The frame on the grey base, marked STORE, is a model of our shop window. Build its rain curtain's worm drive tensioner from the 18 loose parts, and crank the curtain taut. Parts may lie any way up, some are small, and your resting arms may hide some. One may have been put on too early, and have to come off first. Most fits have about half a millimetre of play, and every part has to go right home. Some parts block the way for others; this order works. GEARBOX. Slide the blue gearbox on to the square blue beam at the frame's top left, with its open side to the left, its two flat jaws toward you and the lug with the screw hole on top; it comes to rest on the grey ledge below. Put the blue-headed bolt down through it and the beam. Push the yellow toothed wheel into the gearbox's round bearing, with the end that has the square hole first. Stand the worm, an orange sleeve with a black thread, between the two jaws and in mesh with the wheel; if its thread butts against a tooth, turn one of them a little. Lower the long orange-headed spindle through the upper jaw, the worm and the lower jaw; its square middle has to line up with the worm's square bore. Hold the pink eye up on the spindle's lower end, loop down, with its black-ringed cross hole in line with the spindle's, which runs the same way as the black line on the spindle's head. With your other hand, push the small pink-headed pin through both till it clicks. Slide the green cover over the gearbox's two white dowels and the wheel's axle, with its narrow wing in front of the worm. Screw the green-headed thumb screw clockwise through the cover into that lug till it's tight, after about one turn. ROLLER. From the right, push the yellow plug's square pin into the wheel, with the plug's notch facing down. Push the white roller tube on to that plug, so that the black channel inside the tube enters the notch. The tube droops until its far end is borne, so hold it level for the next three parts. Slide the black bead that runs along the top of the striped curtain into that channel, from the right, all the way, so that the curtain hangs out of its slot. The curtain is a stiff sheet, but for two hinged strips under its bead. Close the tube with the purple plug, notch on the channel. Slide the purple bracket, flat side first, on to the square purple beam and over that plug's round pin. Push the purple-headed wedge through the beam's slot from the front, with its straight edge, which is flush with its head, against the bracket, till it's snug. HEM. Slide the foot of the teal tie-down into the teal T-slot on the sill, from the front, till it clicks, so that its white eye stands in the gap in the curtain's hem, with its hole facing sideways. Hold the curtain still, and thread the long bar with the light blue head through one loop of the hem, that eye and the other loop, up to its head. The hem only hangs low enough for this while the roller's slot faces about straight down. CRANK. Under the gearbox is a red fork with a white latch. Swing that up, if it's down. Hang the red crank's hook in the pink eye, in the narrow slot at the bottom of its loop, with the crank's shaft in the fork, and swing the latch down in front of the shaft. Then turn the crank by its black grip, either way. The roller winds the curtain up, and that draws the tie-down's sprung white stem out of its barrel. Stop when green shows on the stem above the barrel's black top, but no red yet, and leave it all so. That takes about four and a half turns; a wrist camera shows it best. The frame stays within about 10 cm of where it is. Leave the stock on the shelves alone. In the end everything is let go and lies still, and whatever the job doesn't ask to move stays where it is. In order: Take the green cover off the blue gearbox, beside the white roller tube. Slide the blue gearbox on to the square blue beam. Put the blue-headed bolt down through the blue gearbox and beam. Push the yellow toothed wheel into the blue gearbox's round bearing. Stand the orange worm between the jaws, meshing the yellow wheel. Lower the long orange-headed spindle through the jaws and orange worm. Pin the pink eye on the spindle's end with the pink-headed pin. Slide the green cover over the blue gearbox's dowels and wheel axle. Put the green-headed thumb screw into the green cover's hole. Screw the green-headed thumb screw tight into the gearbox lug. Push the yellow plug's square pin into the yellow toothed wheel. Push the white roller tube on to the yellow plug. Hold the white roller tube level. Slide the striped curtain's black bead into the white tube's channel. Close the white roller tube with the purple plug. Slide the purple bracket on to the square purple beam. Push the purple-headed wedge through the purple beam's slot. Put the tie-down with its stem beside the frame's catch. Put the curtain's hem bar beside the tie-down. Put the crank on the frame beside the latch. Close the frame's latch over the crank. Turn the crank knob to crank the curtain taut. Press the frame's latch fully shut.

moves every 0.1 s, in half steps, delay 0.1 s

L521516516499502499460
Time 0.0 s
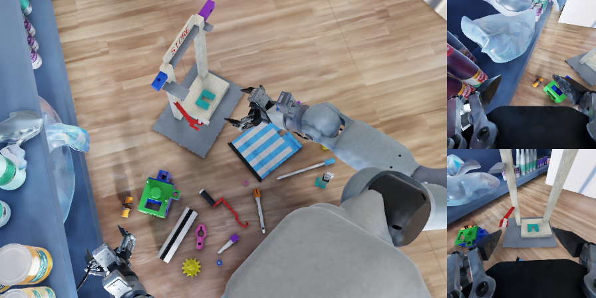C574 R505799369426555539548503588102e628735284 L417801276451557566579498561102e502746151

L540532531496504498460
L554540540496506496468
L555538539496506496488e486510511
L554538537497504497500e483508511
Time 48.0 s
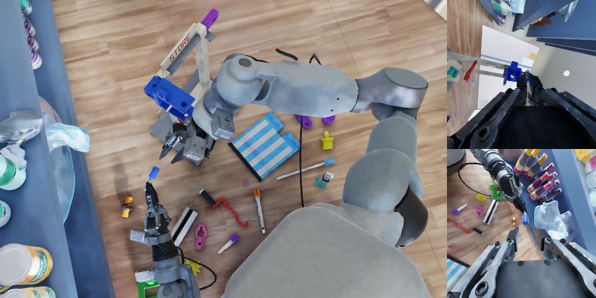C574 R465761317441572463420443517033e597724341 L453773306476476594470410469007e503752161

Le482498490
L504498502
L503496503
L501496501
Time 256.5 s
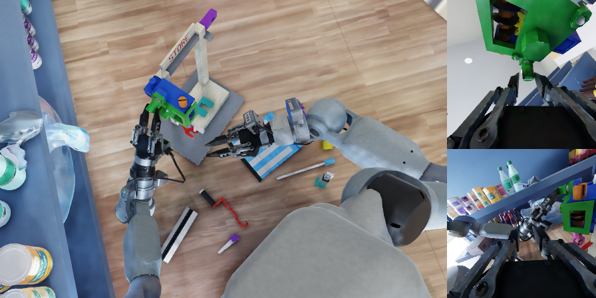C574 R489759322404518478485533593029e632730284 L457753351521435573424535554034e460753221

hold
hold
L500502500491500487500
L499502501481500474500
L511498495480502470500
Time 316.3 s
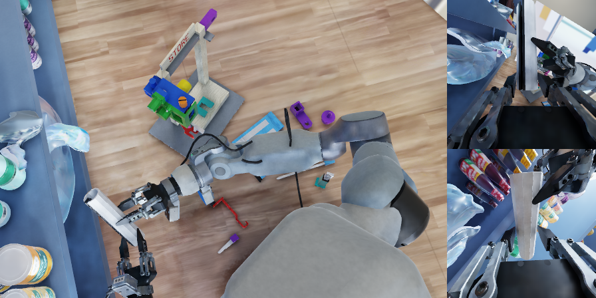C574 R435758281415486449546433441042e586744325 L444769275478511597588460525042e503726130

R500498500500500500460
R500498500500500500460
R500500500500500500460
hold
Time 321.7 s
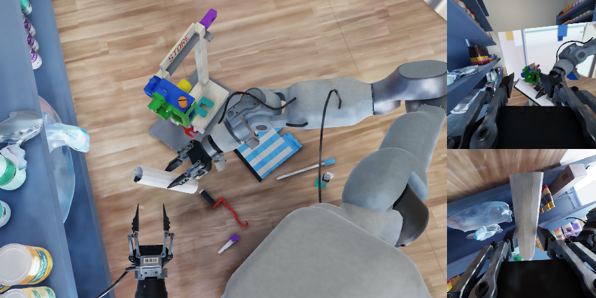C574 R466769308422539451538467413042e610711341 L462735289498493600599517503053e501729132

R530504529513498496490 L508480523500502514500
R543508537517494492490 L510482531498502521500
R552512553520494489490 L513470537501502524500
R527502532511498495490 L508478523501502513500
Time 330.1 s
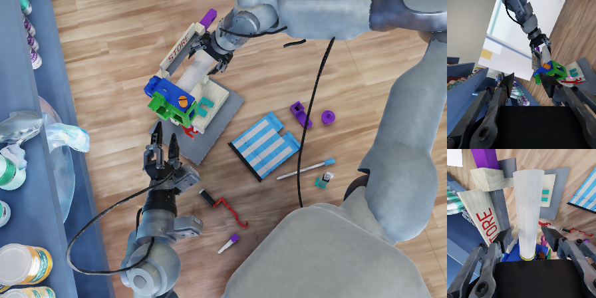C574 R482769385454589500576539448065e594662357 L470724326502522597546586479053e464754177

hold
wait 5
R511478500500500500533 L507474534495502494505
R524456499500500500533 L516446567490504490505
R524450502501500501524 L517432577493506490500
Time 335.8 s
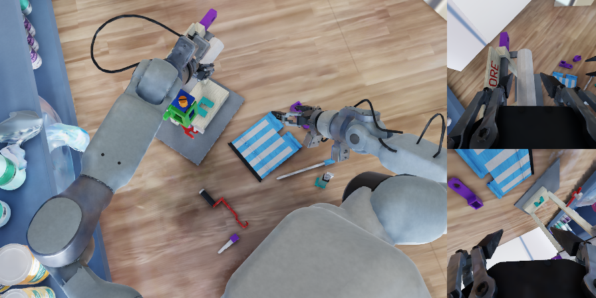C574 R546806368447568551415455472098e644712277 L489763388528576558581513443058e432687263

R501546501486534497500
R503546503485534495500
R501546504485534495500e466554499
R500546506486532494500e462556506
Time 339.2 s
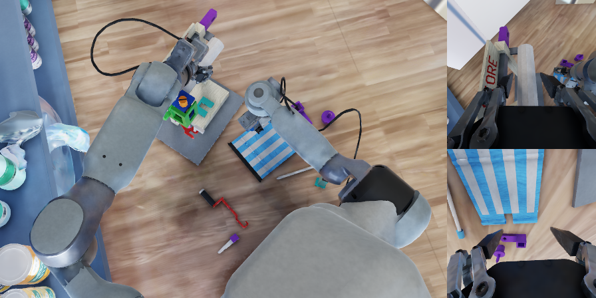C574 R543843374522596518438500578098e584758294 L488767388529576558582512444058e433690263

L494514500
L497518500
L500516497
L500516497500498497500e500504500
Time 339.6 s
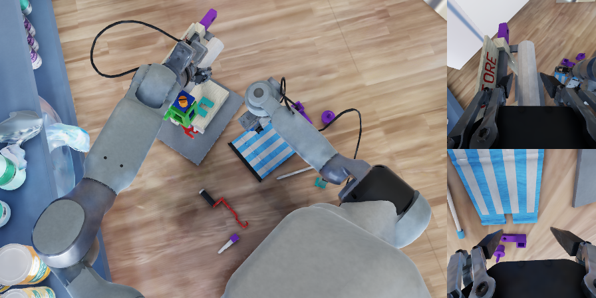C574 R543843374522596518438500578098e584758294 L487769388528577558582513444058e433692262

L499514499e500500500
L493510498
L497502500
hold
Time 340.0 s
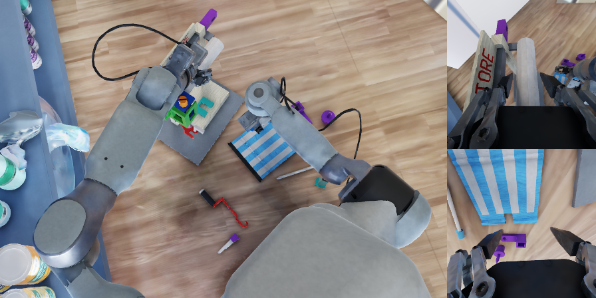C574 R543843374522596518438500578098e584758294 L487771388528576558582512444058e433692262

hold
L499502499499500499460
L499502499499500499460
L499502499500500500460
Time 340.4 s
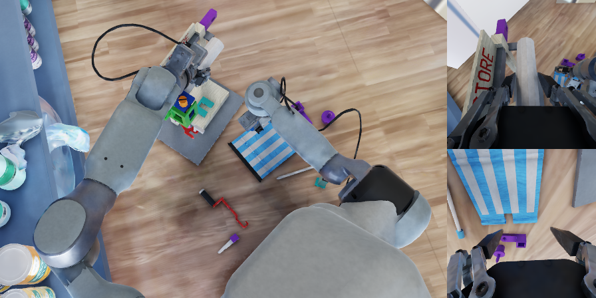C574 R543843374522596518438500578098e584758294 L487771388529576558582512444043e433692262

L500502500500500500460
L500502500500500500460
L499500499500498500460
hold
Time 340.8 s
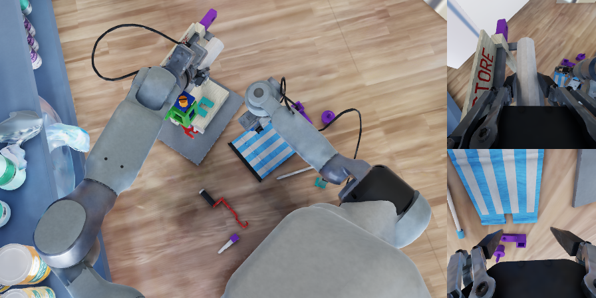C574 R543843374522596518438500578098e584758294 L487771388528576558582512444043e433693262

hold
hold
hold
L500496500503502497490
L503492500507502496490
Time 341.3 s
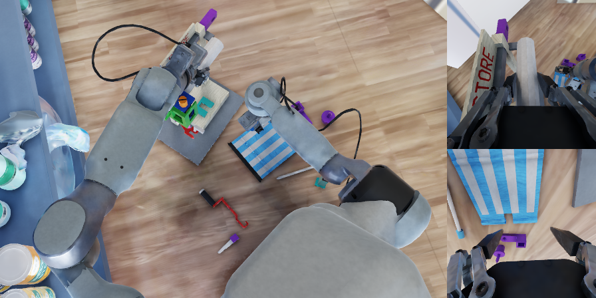C574 R543843374522596518438500578098e584758294 L487771388529576559582512444043e432693261

L500490500510502496490
L501490499509502497490
L499494499e493488496
Le497486503
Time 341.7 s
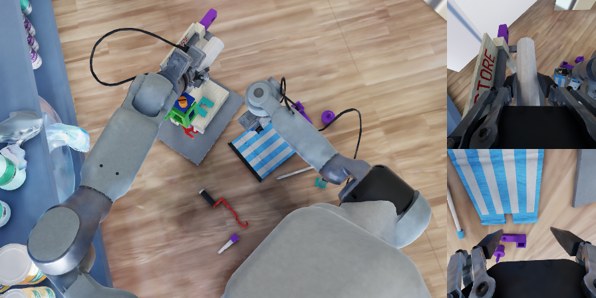C574 R543843374522596518438500578098e584758294 L487769388531572562582512444043e430694259

hold
hold
hold
R507522504500500500488
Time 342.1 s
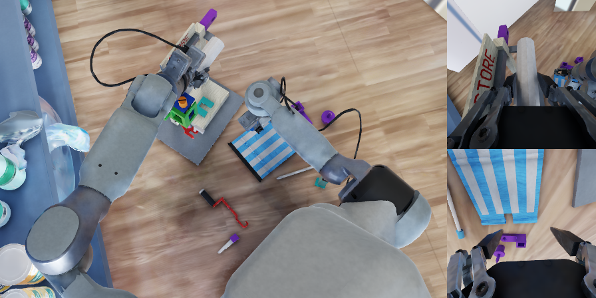C574 R543843374522596518438500578098e584758294 L487769388531572562582513444043e430693259

R511542509500500500488
R515546505499500499491
R511536503
R507530502
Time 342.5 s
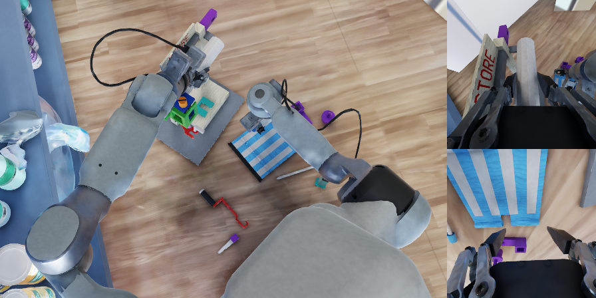C574 R545850376522596518438499578086e583758295 L487769388531572562582513444043e430692260

R506524500
R503514497
R501512499
R499514501
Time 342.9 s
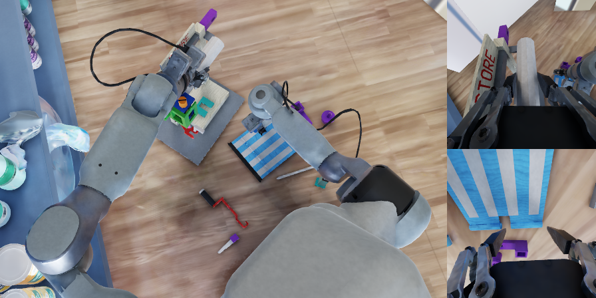C574 R547854377522596518438500578086e583758295 L487769388531572562582513444043e430692260

R500516500
R501516499
R501516499
R500512497
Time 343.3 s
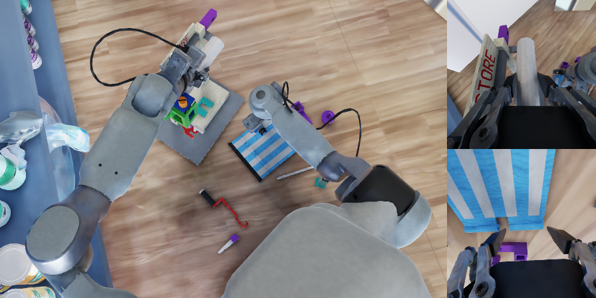C574 R547857378522596518438500578086e582758296 L487769388531572562582513444043e430692260

R497506497
R496502496
R496502496
R497502497
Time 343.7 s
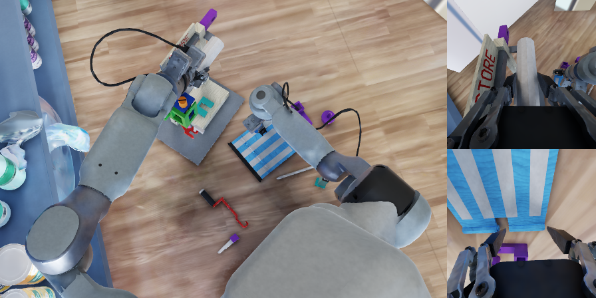C574 R547857377522596518438500578086e582758296 L487769388531572562582513444043e430692260

hold
hold
R499500499500500500460
R499500499500500500460
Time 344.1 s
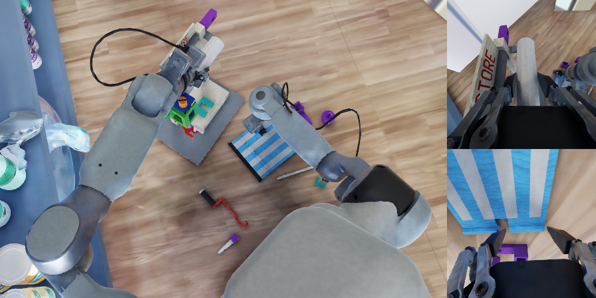C574 R547857377522596518437500578077e582758296 L487769388531572562582513444043e430692260

R500500500500500500460
R500500500500500500460
R500500500500500500460
R500500500500500500460
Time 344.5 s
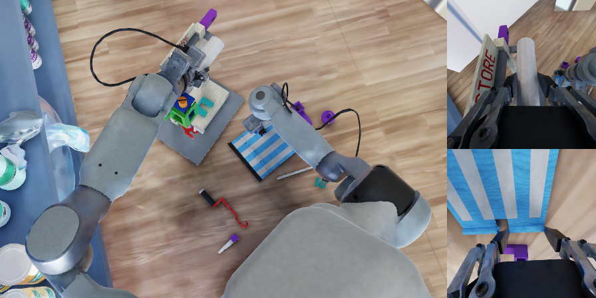C574 R547857377522596518437500578070e582758296 L487769388531572562582513444043e430692260

hold
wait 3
R500484500
R500470500
R500462503
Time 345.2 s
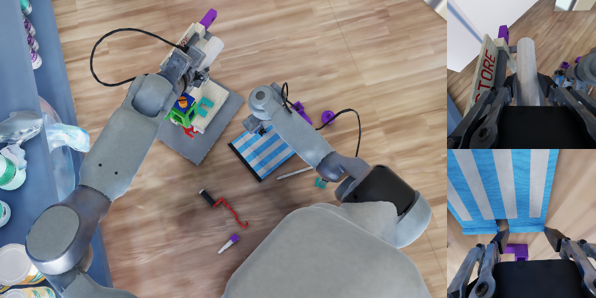C574 R547855377522596518437500578070e582758296 L487769388531572562582513444043e430692260

R503460506
R501456510493508512490
R498452516486514526490
R502448540488518531490
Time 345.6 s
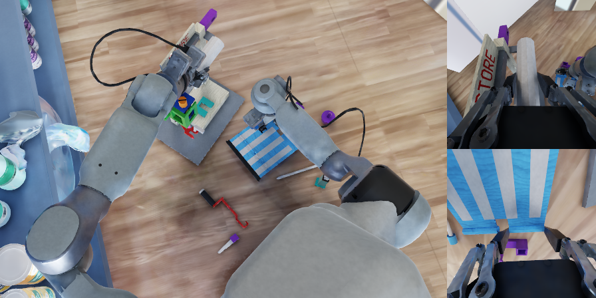C574 R545847377514598511441499581070e584757297 L487769388531572562582513444043e430692260

R498450548489518529490
R494454558491518531490e514480550
R491456563491520531490e518476557
R496460572492520529490
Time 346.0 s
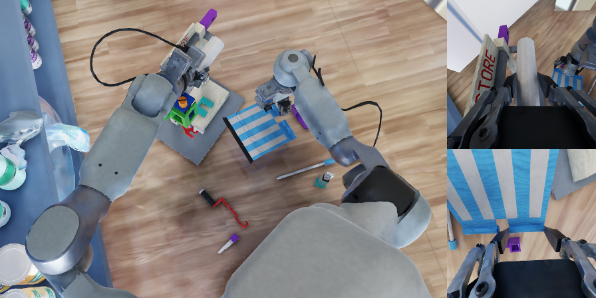C574 R543838386492600502452494588070e586755304 L487769388531572562582513444043e430692260

R488464569493520531490
R496480545495512518490
R494480547495512518490e514476541
R483476555495518527490e515470549
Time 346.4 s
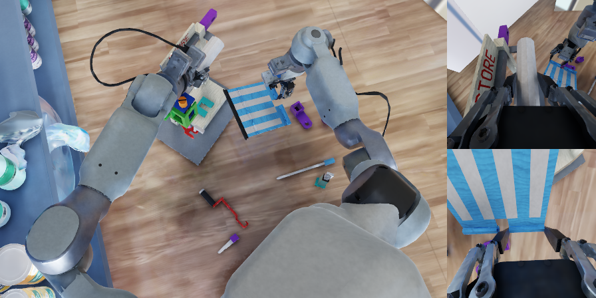C574 R539833396474596499462491592070e586751312 L487769388531572562582513444043e430692260

R500480550498514516490
R493484545497514520490
R481478556495518527490
R493480548498514518490e506478533
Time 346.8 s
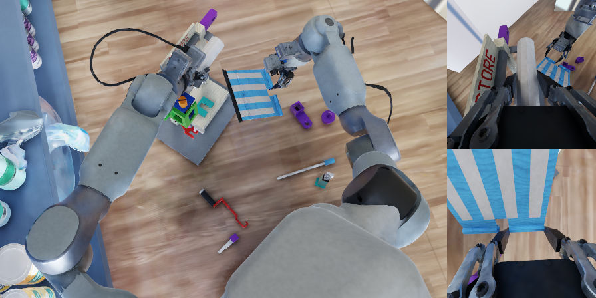C574 R537829407459591501475488596070e587747319 L487769388531572562582513444043e430692260

R490482545499514520490e510478529
R487486548498518524490
R484482559498524530490
R480476563498526532490
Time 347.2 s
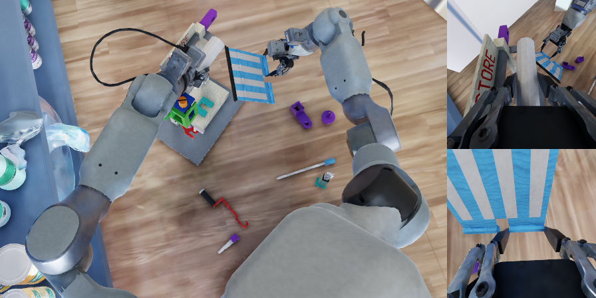C574 R533825416444583506489485598070e585744325 L487769388531572562582513444043e430692260

R480480557498526530490
R479480553498526530490
R477482546499526531490e492490515
R479486542499526531490e494494508
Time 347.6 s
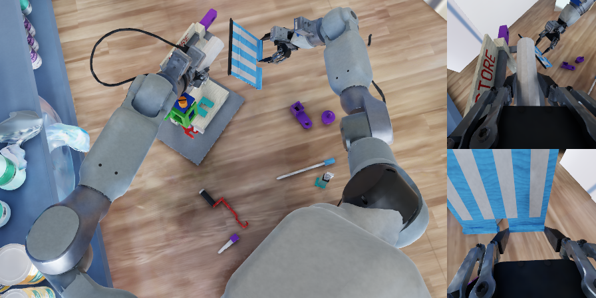C574 R528821427429568517510486598070e581742329 L487769388531572562582513444043e430692260

R485492531501524527490
R482490528500526530490
R488494514499516517490
R491500508498518516490
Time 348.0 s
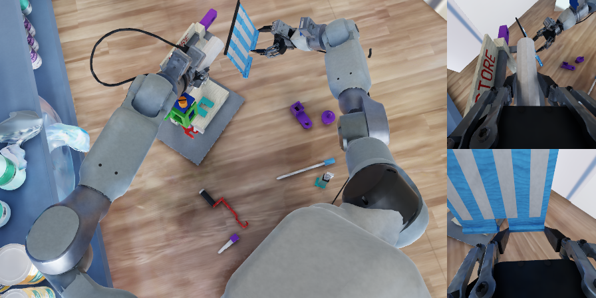C574 R525820432422556528527489596070e579743328 L487769388531572562582513444043e430692260

R487490515502522523490
R490496507501516516490
R493500501500516514490
R490492507502520520490
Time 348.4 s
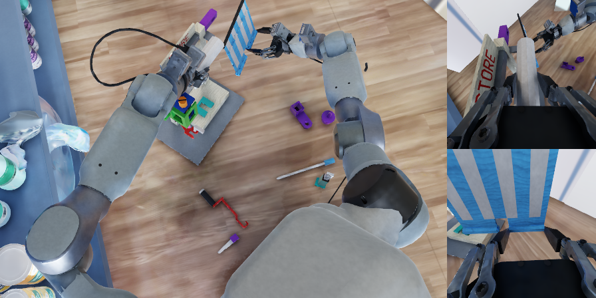C574 R522818434420546539540493591070e577747323 L487769388531572562582513444043e430692260

R490498498501518518490
R493500496501516516490
R494494497501518516490
R492496494502520517490
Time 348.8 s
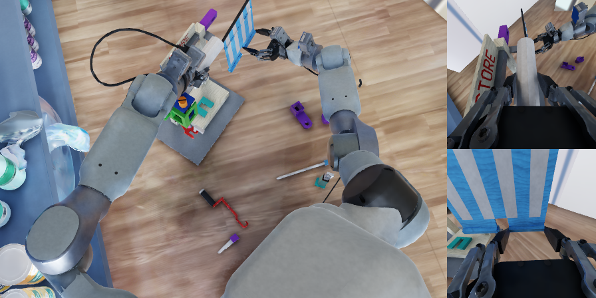C574 R519818434421536549552498585070e575751317 L487769388531572562582513444043e430692260

R496498496501512510490
hold
R505492506
R504494504
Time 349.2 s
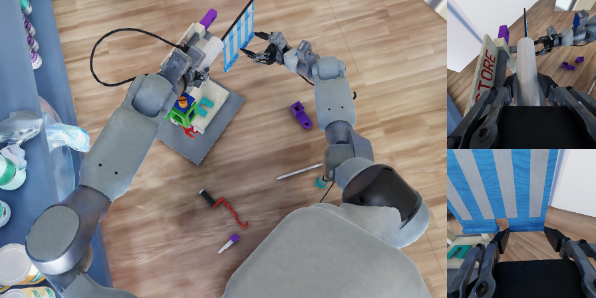C574 R518818433422532553556500583070e573753313 L487769388531572562582513444043e430692260

R503496503
hold
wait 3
R493502490
R485502481501500501490
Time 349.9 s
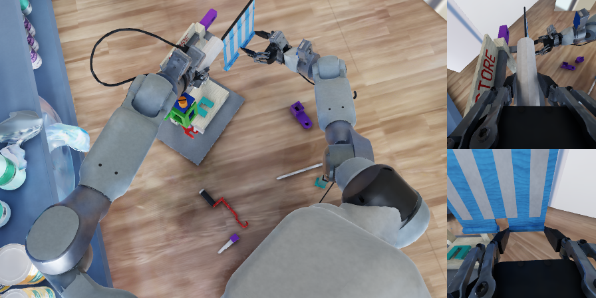C574 R519817433422532554557500582070e573754312 L487769388531572562582513444043e430692260

R484504483
R490502490
R496498496
R493500493
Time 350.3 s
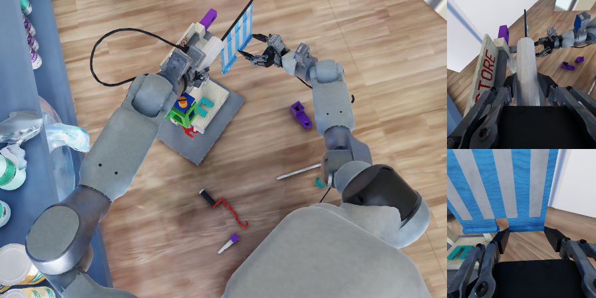C574 R517818430422531554556500583070e572755309 L487769388531572562582513444043e430692260

R493502490
R495502491
R495502491
R493500493
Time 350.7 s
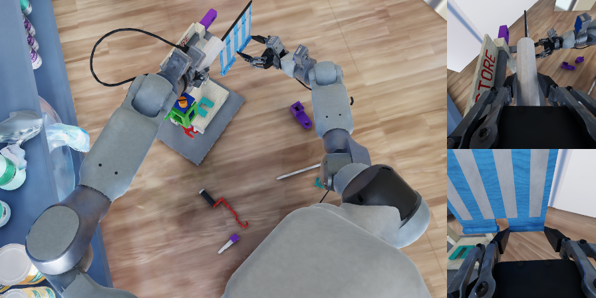C574 R516818429422531554556500583070e572756308 L487769388531572562582513444043e430692260

R492500491
R493500493
R493500493
R493500493
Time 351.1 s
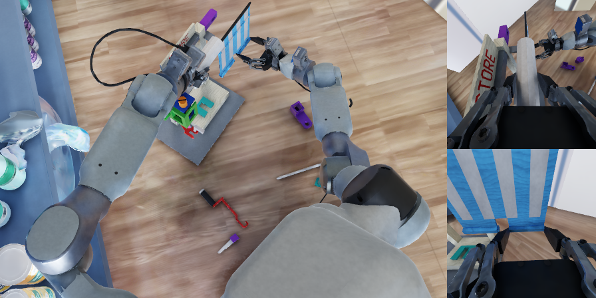C574 R515818427422531554557500582070e572756306 L487769388531572562582513444043e430692260

R492502491
R495502494e509502492
R497500497e510500496
hold
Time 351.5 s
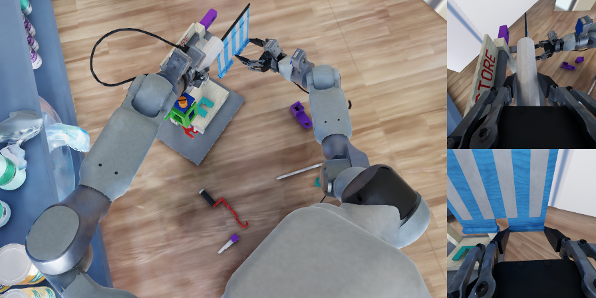C574 R514818426422531554557500582070e572757304 L487769388531572562582513444043e430692260

hold
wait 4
R492500488
R485500478
R477500470
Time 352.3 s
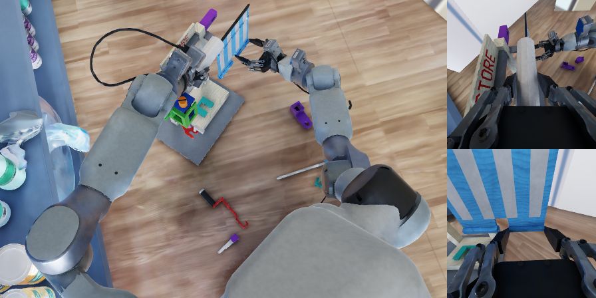C574 R513818424422531554557500582070e572758302 L487769388531572562582513444043e430692260

R478500471
R481500471
R481500471e512506469
R481500471e516506471
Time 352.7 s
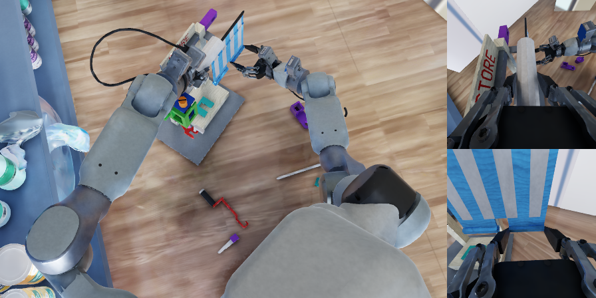C574 R509818419422531554557500582070e572759296 L487769388531572562582513444043e430692260

R478500468
R485500481
R486500483
R489500486e517500486
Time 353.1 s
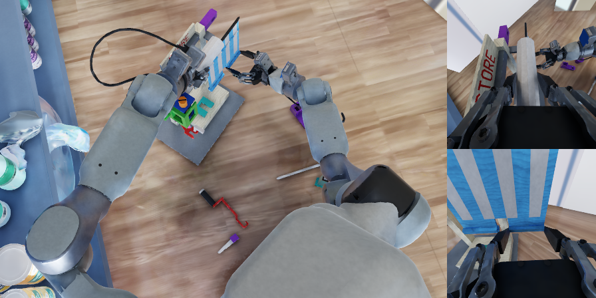C574 R507818415422531554557500582070e574760292 L487769388531572562582513444043e430692260

R486500480e523500487
R489500486
R492500488
R493500490
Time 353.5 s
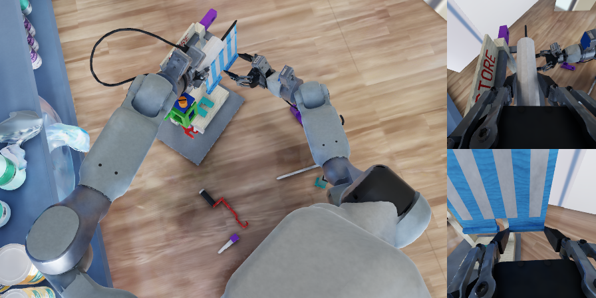C574 R505818413422531554557500582070e576760290 L487769388531572562582513444043e430692260

R489500486e519498491
R489500486e524498494
R491500487
R495500494
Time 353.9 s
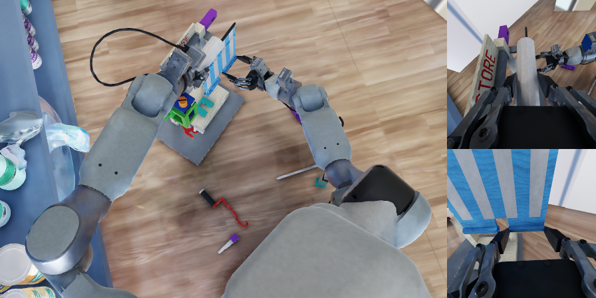C574 R503818410422531554557500582070e579760289 L487769388531572562582513444043e430692260

hold
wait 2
R491500487
R484500477
R478500468
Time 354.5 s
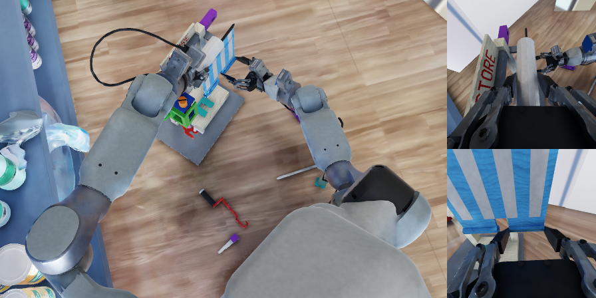C574 R502818408422531554557500582070e579760287 L487769388531572562582513444043e430692260

R480500470e522498482
R478500471e530496485
R477500467
R471500464
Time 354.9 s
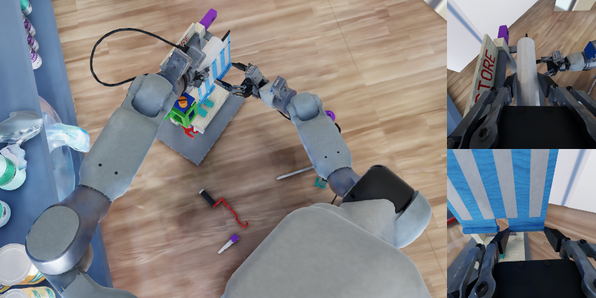C574 R498818403422531554557500582070e582760283 L487769388531572562582513444043e430692260

R478500468
R480498472e526496489
R484500477e534492498
R485500478
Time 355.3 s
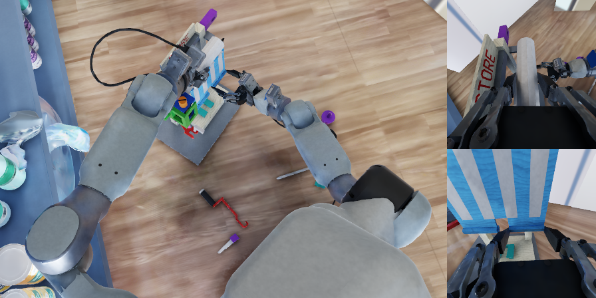C574 R495818398422531554557500582070e584760280 L487769388531572562582513444043e430692260

R488500484
R493500490
R493500490e525494506
R489500486e529492508
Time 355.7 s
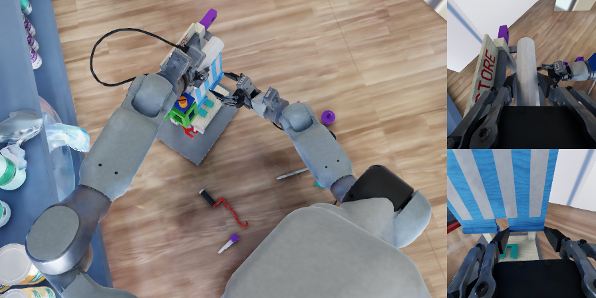C574 R493818396422531554557500582070e587759280 L487769388531572562582513444043e430692260

R489500483
R489500486
R496500493
Re511496506
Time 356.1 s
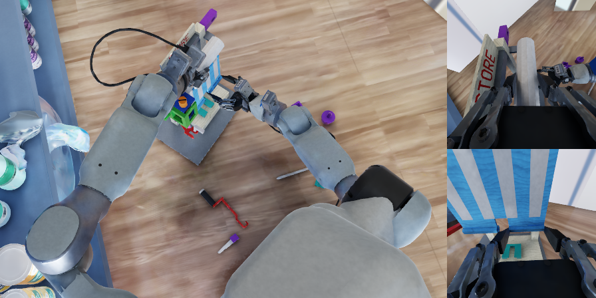C574 R492818393422531554557500582070e590758280 L487769388531572562582513444043e430692260

Re511496506
hold
hold
hold
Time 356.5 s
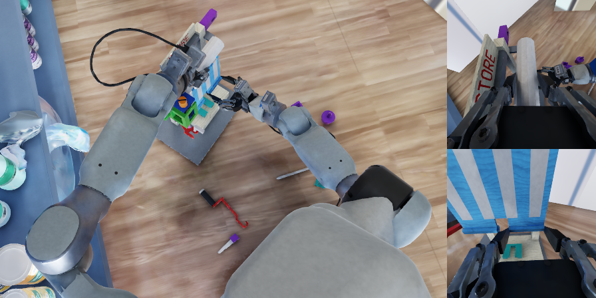C574 R491818393422531554557500582070e591758281 L487769388531572562582513444043e430692260

hold
R500500500501500499514
R500500500501500499513
R500500500500500500511
hold
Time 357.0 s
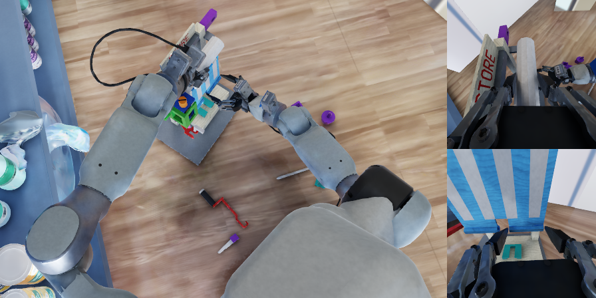C574 R491818393422531554557499582081e591758281 L487769388531572562582513444043e430692260

hold
hold
hold
hold
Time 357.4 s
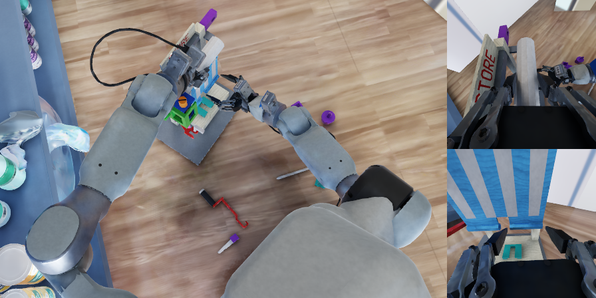C574 R491818393422531554557499582081e591758281 L487769388531572562582513444043e430692260

hold
hold
hold
hold
